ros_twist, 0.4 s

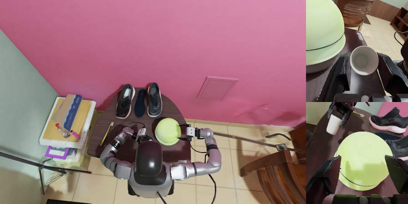R 254 -177 184, 18 88 -44, 96 -6 26, 69. L 196 2 123, -29 -92 -27, -93 20 32, 38. Camera -105 9 1205, 49 -1 -87, 2 -100 2

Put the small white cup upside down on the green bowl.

right_twist: {linear: {x: -0.018, y: 0.048, z: 0.035}, angular: {x: 0.31, y: -0.18, z: 0.08}}
right_gripper: {position: 0.068}
left_twist: {linear: {x: 0.032, y: -0.014, z: 0.054}, angular: {x: -0.59, y: 0.41, z: 0.16}}
left_gripper: {position: 0.024}
